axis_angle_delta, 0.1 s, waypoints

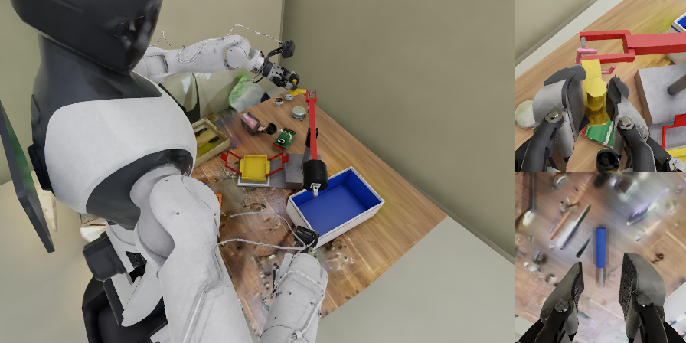R 229 -381 88, 30 17 -94, 50 -86 0, 32. L 625 122 297, 59 -68 -43, -74 -67 4, 16. Camera -6 -477 919, 35 47 -81, 80 -60 0

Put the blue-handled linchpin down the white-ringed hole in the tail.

right position: -0.1 0.1 -0.1; rotation: 0.69 -0.35 0.64 0.6; gripper: 3.2
left position: -0.2 0.6 -1.6; rotation: 0.62 0.69 0.37 2.5; gripper: 1.1
